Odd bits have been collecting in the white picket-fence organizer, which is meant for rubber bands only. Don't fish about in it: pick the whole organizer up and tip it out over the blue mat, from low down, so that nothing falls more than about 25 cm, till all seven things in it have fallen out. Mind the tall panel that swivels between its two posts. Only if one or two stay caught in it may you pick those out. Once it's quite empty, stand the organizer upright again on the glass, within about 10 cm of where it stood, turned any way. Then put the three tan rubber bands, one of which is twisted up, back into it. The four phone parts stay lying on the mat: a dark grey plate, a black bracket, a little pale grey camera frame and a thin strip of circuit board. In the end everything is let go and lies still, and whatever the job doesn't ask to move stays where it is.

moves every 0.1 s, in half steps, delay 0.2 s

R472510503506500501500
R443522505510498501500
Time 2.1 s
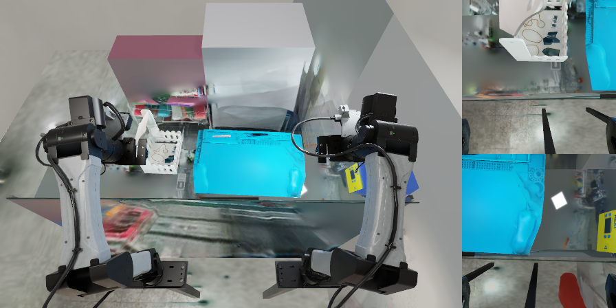C558 R577647347497588548600502504098 L432648342498589546600501502098

R424524501514500501500
R442510493516506501500
R446508493516510501500
R442514497518510502500
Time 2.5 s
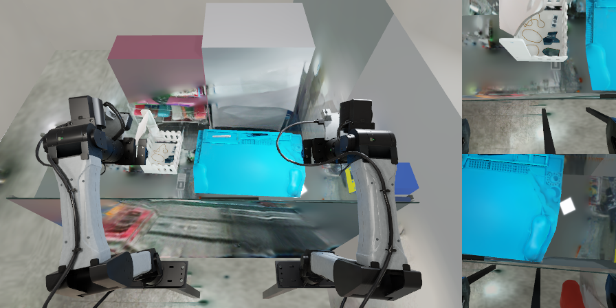C558 R566652349493585552599502510098 L432648342498589546600501502098

R432520500518508502500
R454514498514510501500
R456512498514512501500
R448512501518512502500
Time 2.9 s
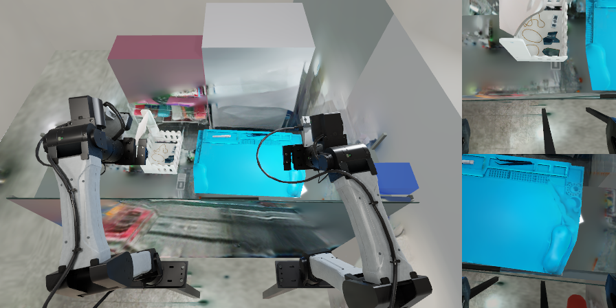C558 R553657349491581558599502512098 L432648342498589546600501502098

R436516502520510502500
R458510502518512502500
R460510502518514502500
R451510506520512502500
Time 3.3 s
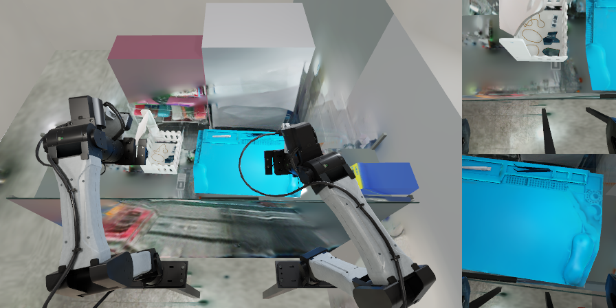C558 R543661350490577563599502513098 L432648342498589546600501502098

R437514504520510502500
R457512504516510501500
R457520508514512499500
R449522511516510499500
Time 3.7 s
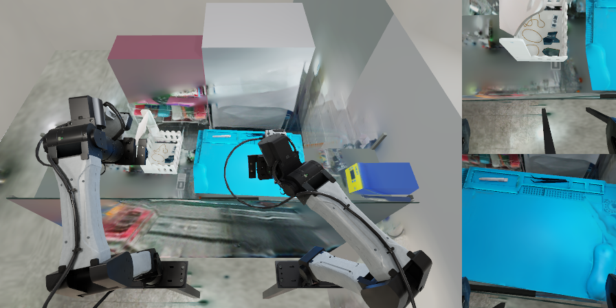C558 R532663350489571570599502513098 L432648342498589546600501502098

R435528510518508500500
R455522508514510497500
R455520508516510497500
R447518511518510500500
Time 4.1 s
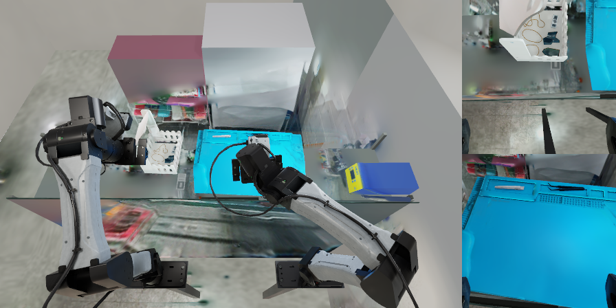C558 R520668351488565575599502513098 L432648342498589546600501502098

R437526510518508500500
R455524508514508497500
R455520508516508497500
R447518509518508500500
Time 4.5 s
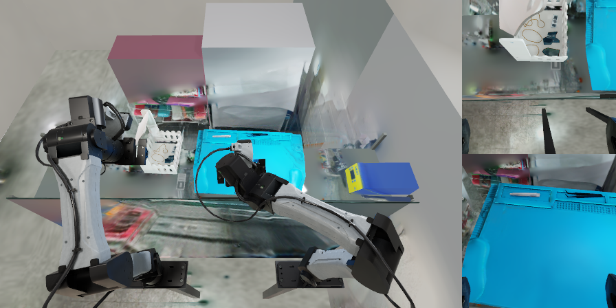C558 R508673353488559580599502513098 L432648342498589546600501502098

R433524508520506498500
R451522508516506497500
R451516508516506497500
R443512509518506500500
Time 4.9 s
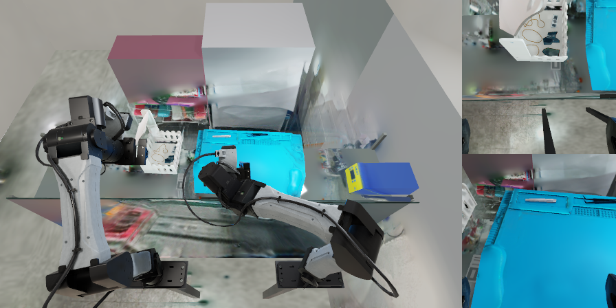C558 R498677353488553584599501514098 L432648342498589546600501502098

R429516507520506500500
R441504509518506502500
R437490512520506504500
R428486513522506506500
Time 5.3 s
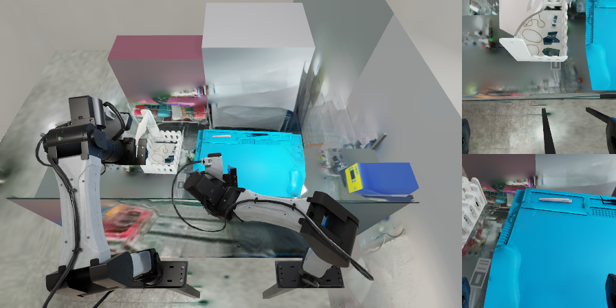C558 R488684353488548587599498514098 L432648342498589546600501502098

R415494510524504506500
R435496506518504502500
R437496506518504500500
R427490507520504502500
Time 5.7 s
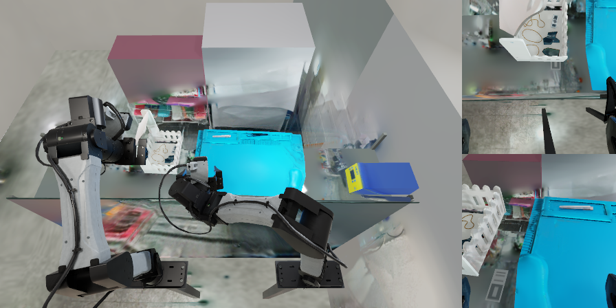C558 R477687354487540591599500514098 L432648342498589546600501502098

R413494506522502502500
R434498502518502498500
R436498502518504498500
R428492501518504500500
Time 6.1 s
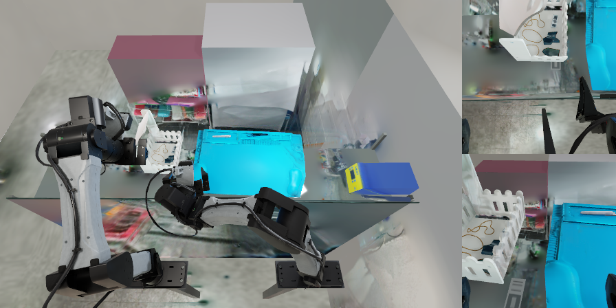C558 R465690355486532594599501514098 L432648342498589546600501502098

R414494500520504500500
R432496498516502497500
R434498496516502497500
R428496497518504498500
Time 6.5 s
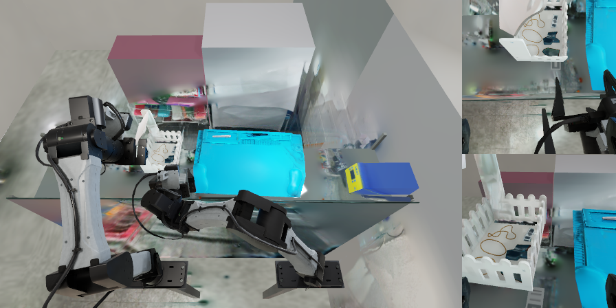C558 R453692355485525596599500515098 L432648342498589546600501502098

R416498496518504500500
R432502492514502495500
R444500493513502495500
R450492495512504497500
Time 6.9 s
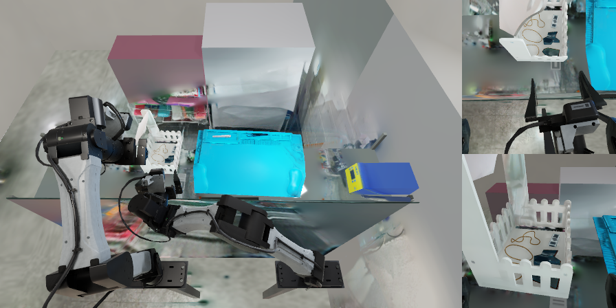C558 R441694354485517597599500516098 L432648342498589546600501502098

R452490498512504499500
R458494494510504499500
R467496493508502499500
R472496493508502499500
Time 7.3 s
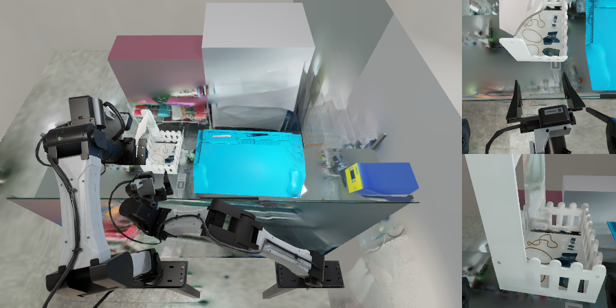C558 R433695354485512598599499516098 L432648342498589546600501502098

R474494494506502499500
R476494494506502499500
R476496494
R476496494
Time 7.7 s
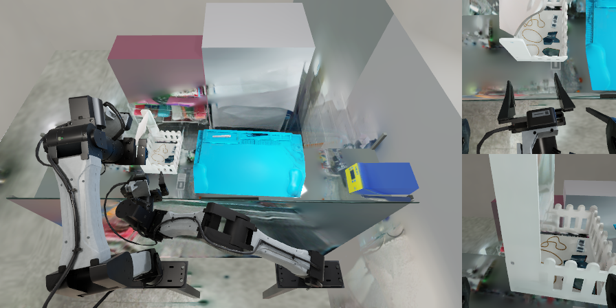C558 R429696354485510598599498516098 L432648342498589546600501502098

R480496494
R487496493
R491496493
R493496493
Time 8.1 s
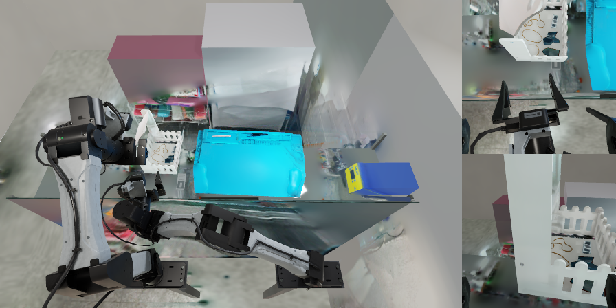C558 R426696354485508598599498516098 L432648342498589546600501502098

R493498493
R492498495
R494498495
hold
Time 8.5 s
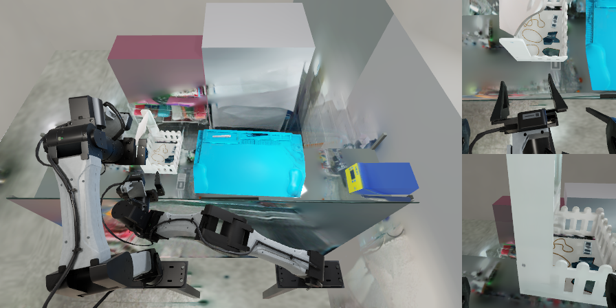C558 R426695354485508599599498515098 L432648342498589546600501502098

hold
hold
hold
hold
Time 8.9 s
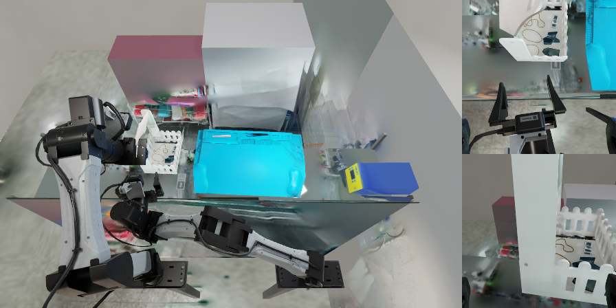C558 R425695353485508599599498515098 L432648342498589546600501502098

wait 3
R495496530502502500488
R490492559502502500488
R493494554500500498494
R502498570
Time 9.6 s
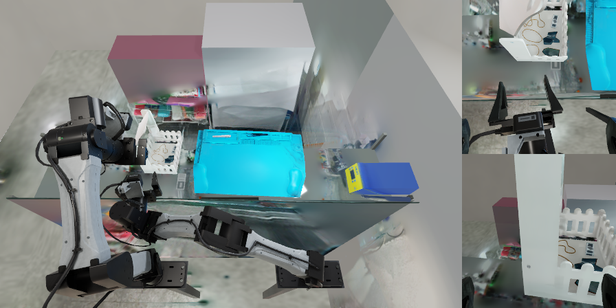C558 R423694354485507599599498515087 L432648342498589546600501502098

R499498572
R497500558
R495504552
R494504546
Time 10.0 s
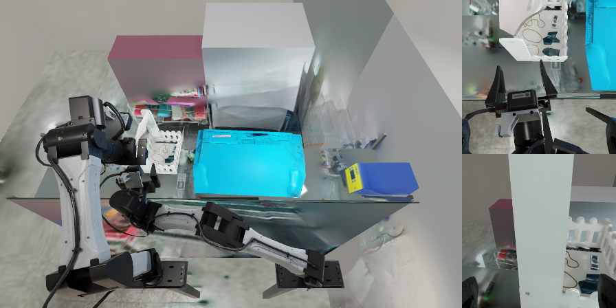C558 R423694362487507599599497513087 L432648342498589546600501502098

R494504544
R498502540
R501502530500498502467
R502500522500498502467
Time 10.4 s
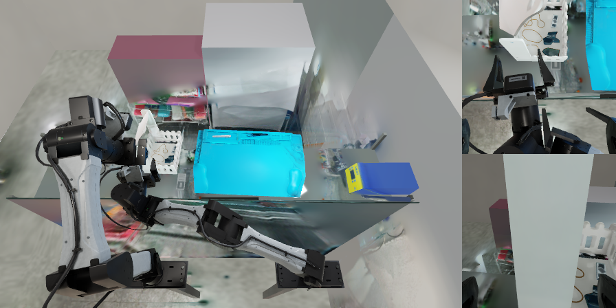C558 R422695368487507599599497514087 L432648342498589546600501502098

R503500516500498500485
R503500514
R503500514
R503500514
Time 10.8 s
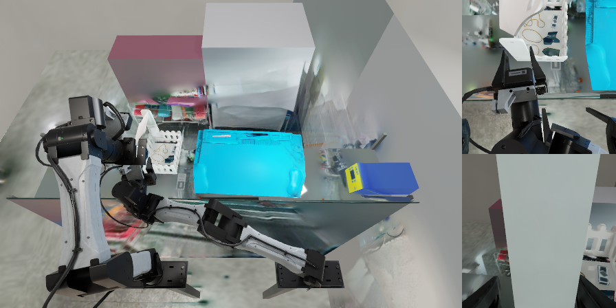C558 R422695369487507599599497514054 L432648342498589546600501502098

R503500514500500502460
R503500510500500502460
R502500504500500502462
R502500502500500502462
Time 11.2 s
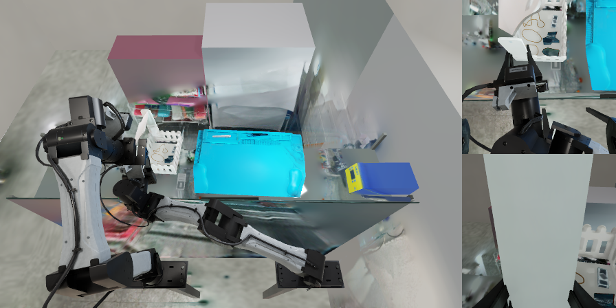C558 R422695370486507599599497514039 L432648342498589546600501502098

R502500502500500500462
R502492502
R502482502
R502474502
R502464502
R502464502
R502466502
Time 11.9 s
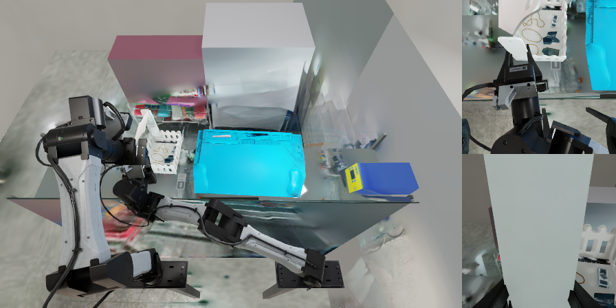C558 R422695371486507599599497514039 L432648342498589546600501502098

R502466502
R502466502
R502466502
R502466502
R502466502
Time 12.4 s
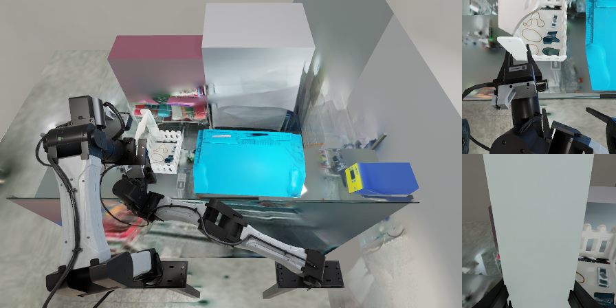C558 R422695371486508599599496514039 L432648342498589546600501502098

R502468502
R502468502
R502468502
R500470500
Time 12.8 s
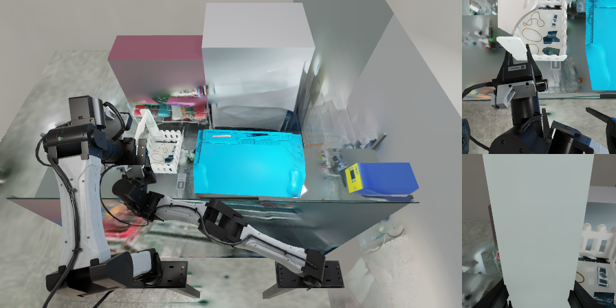C558 R422695371486508599599495514039 L432648342498589546600501502098

R500472498
R500472496
R500474496
R500474496
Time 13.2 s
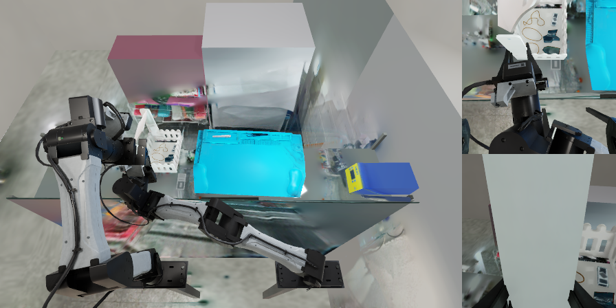C558 R422695371486509599599495515039 L432648342498589546600501502098

R500474496
R500478498
R502486498
R500496498
hold
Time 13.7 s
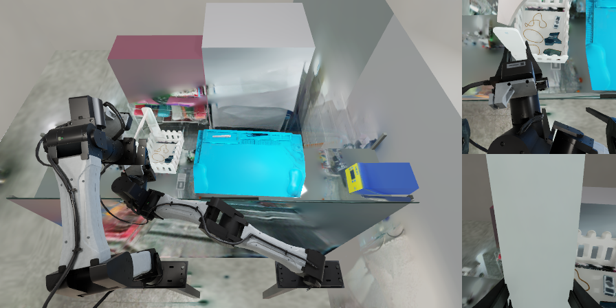C558 R422692371485508599599496515039 L432648342498589546600501502098

hold
R510486497
R518474496500498502490
R524472496500496500490
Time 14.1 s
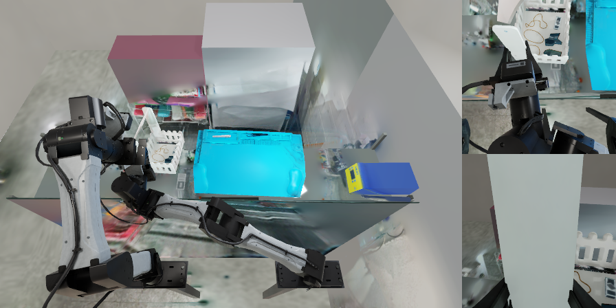C558 R422691371485508599599496515038 L432648342498589546600501502098

R522472498500494502490
R518482502500492502490
R516494505500490500490
R516506505498490498490
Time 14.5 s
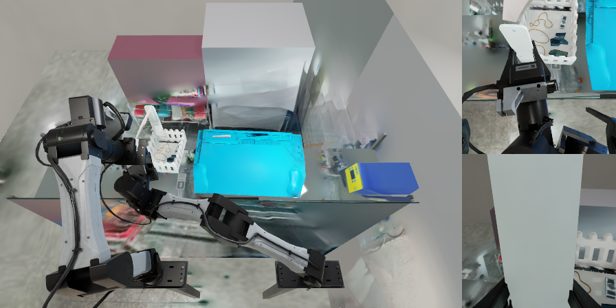C558 R426686370484507598599498516038 L432648342498589546600501502098

R514510505498490496490
R508506503498492498490
R502502502498492498490
R498498502500494500490
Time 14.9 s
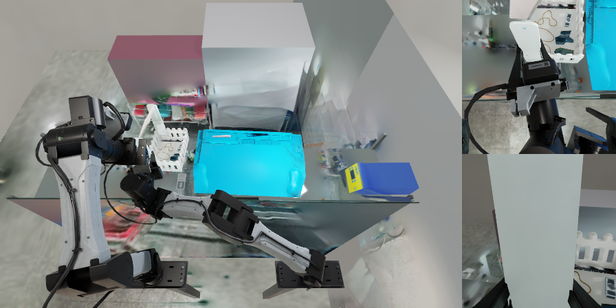C558 R429686370482507598598497518038 L432648342498589546600501502098

R496498502
R498500504
R498502504
R500502504
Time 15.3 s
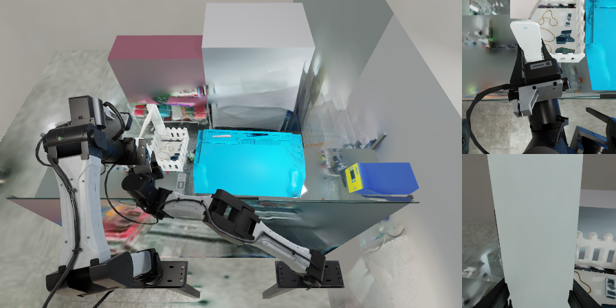C558 R429686370481507598598497520038 L432648342498589546600501502098

hold
hold
hold
hold
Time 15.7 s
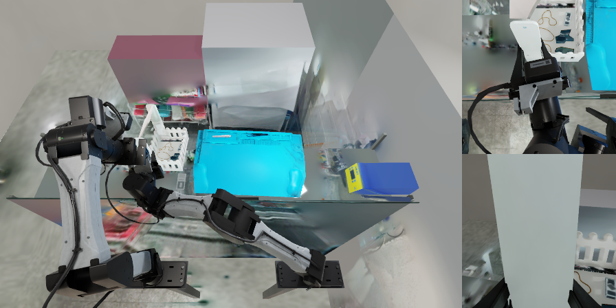C558 R429687371479508598598497521038 L432648342498589546600501502098

hold
hold
hold
hold
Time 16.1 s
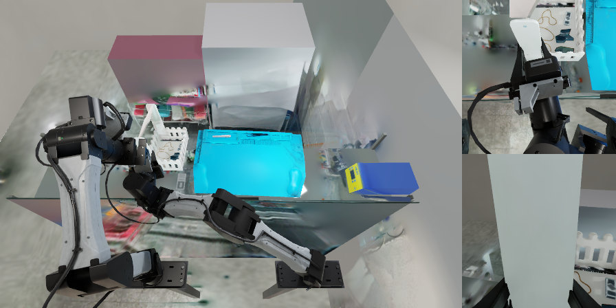C558 R429686371479508598598497521038 L432648342498589546600501502098

hold
R528502503502492502490
R558502507505482507490
R577502515506478505490
R558502519504480500490
R553504517502478500490
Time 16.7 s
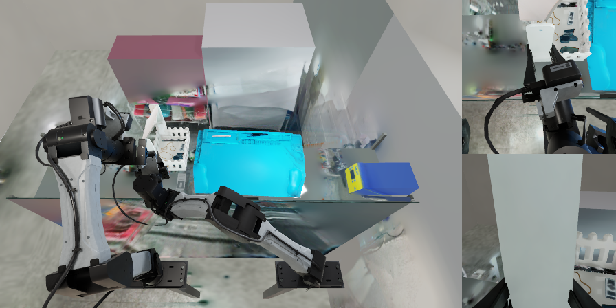C558 R437685371473503596596502527038 L432648342498589546600501502098

R552508507504470502490
R554512501504464504490
R536510501504470502490
R538506505499470506490
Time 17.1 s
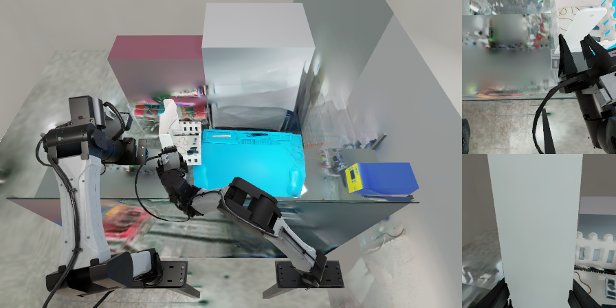C558 R450684374467500595594504532038 L432648342498589546600501502098

R542500502497466510490
R552492503495464514490
R536490503495470516490
R536488503492470517490
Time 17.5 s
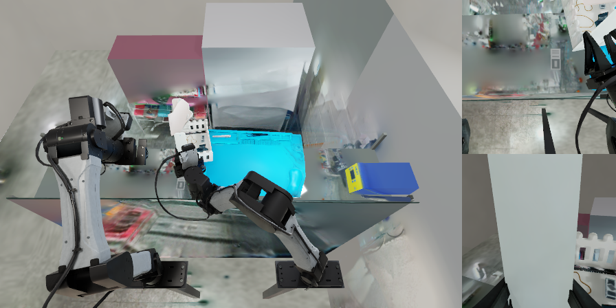C558 R463684376456500590589507544038 L432648342498589546600501502098

R538488500490466521490
R548488500488462523490
R530490501490470519490
R530488501488470521490
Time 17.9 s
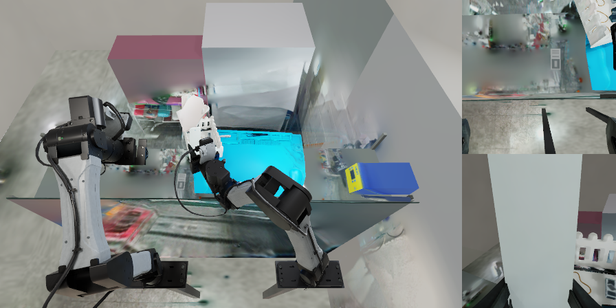C558 R474681379447499585584516553038 L432648342498589546600501502098

R536488497486466523490
R539488494484462525490
R552484501479464528490
R554480499477464532490
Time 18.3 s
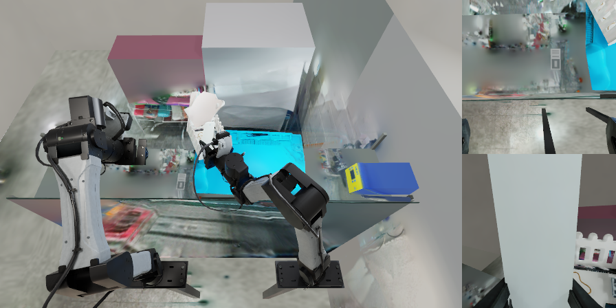C558 R483679380440499580577525558038 L432648342498589546600501502098

R537484493479468528490
R535488491475466528490
R539490490473462530490
R533496491474466526490
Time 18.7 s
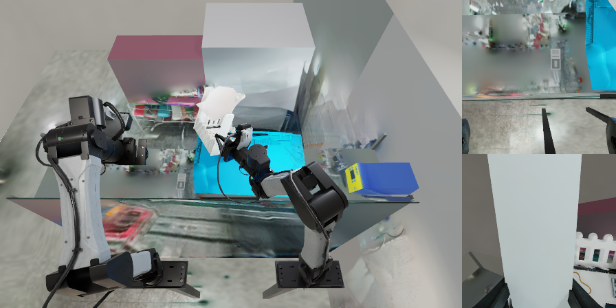C558 R496674384434497575567540562038 L432648342498589546600501502098

R543498492469468527490
R547498490467466529490
R535504489470470523490
R541506488466470525490
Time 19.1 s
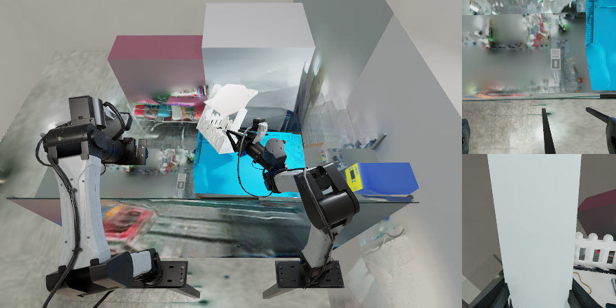C558 R506671385427494568554555563038 L432648342498589546600501502098

R548508484461470529490
R560510483455468532490
R568514484451470534490
R568516482447470533490
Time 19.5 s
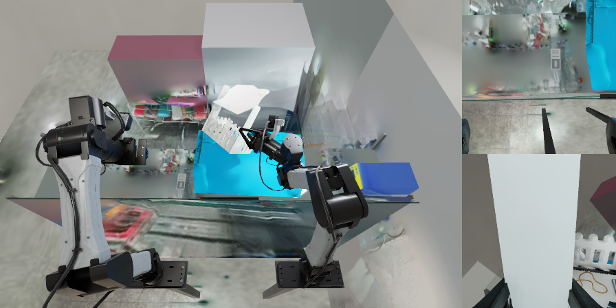C558 R517669385421493561540569560038 L432648342498589546600501502098

R566520480445470535490
R562528478443474535490
R562538478438478536490
R562558480432484536490
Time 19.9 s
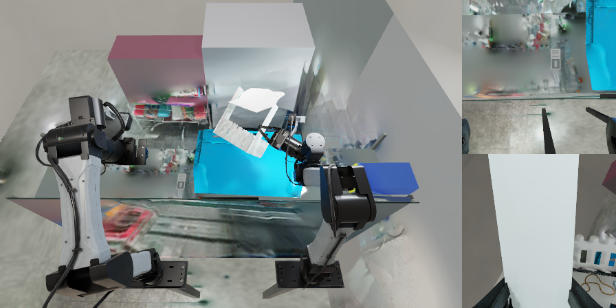C558 R532666385418490557524584549038 L432648342498589546600501502098

R564568482430492538490
R564578486426496537490
R563584490424498539490
R559584493424502537490
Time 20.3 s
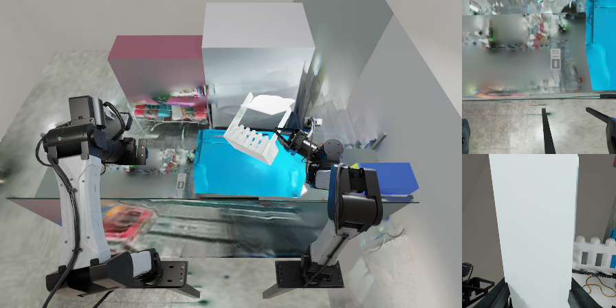C558 R544666380417488555509594534038 L432648342498589546600501502098

R555580497424504537490
R549574496426504535490
R543562496433504532490
R513548495441498529490
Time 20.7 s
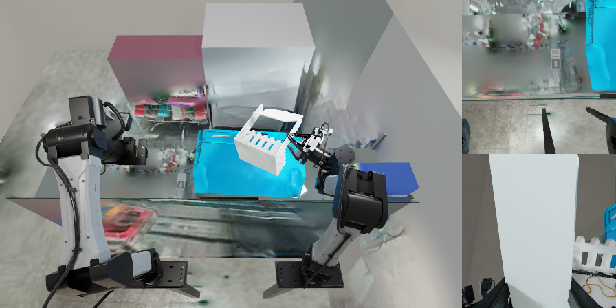C558 R555673378421493561494600504038 L432648342498589546600501502098

R482536496450490523490
R446530499460480518490
R419530505467474513490
R411526510473472510490
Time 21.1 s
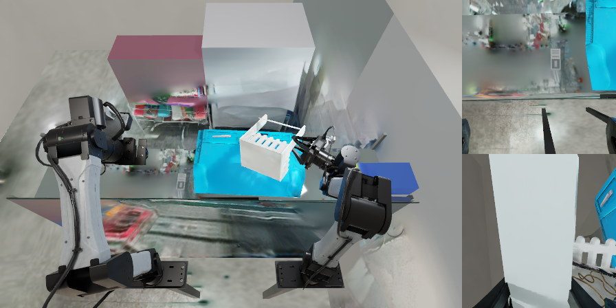C558 R557677377422499562485597482038 L432648342498589546600501502098

R410518516477472508490
R414514520479472506490
R418518521479474506490
R414528520475472506490
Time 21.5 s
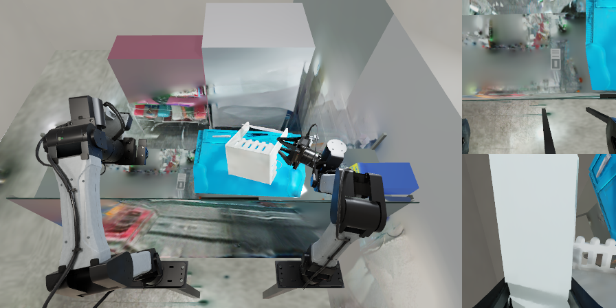C558 R543678377414502551486595473038 L432648342498589546600501502098

R412538522473472506490
R414546522469472505490
R423546525459478504490
R435542530452484502490
